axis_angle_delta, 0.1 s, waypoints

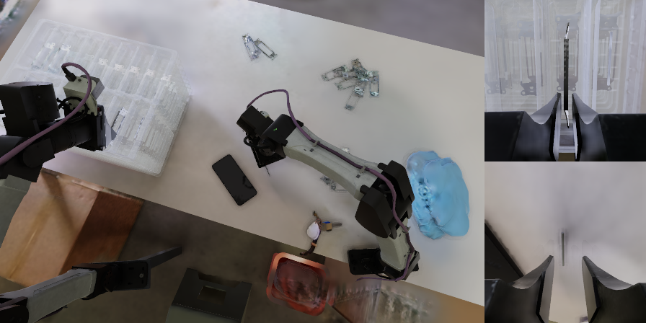R 322 -80 39, 17 4 -98, 31 -95 2, 32. L 370 335 221, 59 -20 -78, -32 -95 0, 12. Camera 126 12 788, 25 -1 -97, -6 -100 0

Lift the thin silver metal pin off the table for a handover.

right position: 0.4 0.7 -2.6; rotation: 0.59 -0.68 -0.44 1.0; gripper: 3.2
left position: -0.1 -1.0 5.9; rotation: 0.15 -0.01 -0.99 0.4; gripper: 1.1
